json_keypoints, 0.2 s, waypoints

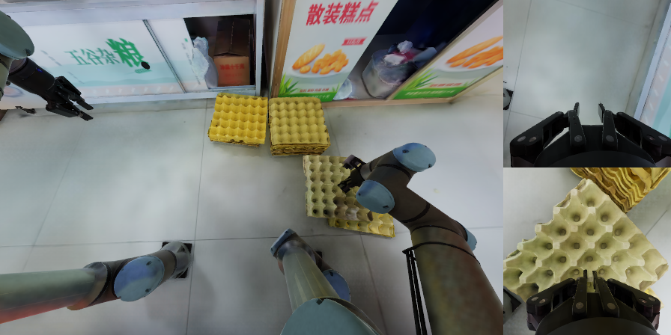R 363 -455 119, 0 -1 -100, 68 -74 0, 13. L 539 569 352, 0 -1 -100, 95 33 0, 44. Camera 206 -63 759, 33 4 -94, 5 -100 -2
{"right": {"points": [363.4, -454.0, 239.1, 351.9, -442.5, 119.0, 374.5, -467.0, 119.1]}, "left": {"points": [538.8, 569.7, 471.6, 569.4, 579.4, 351.7, 509.2, 558.6, 351.5]}}

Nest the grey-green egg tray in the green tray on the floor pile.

{"right": {"points": [339.7, -551.5, 238.3, 333.2, -544.0, 118.3, 345.8, -559.6, 118.4]}, "left": {"points": [538.8, 569.8, 471.4, 569.3, 579.4, 351.5, 509.4, 558.8, 351.3]}}
